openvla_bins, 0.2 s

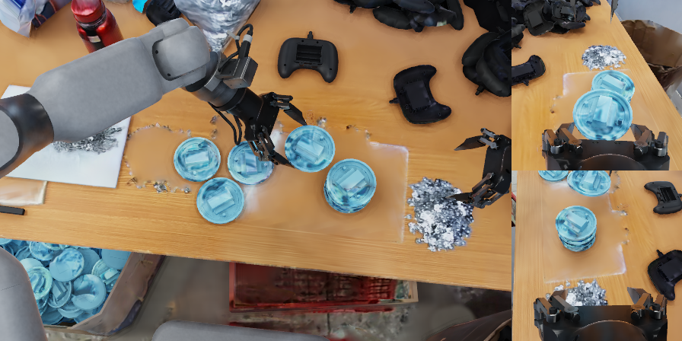R 340 4 1066, -45 14 88, 24 -93 27, 87. L 77 -45 1116, 66 46 59, -31 89 -34, 82. Camera 1142, 0 -31 -95

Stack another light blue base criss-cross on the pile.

128 128 128 128 127 128 255 133 129 126 130 137 148 218
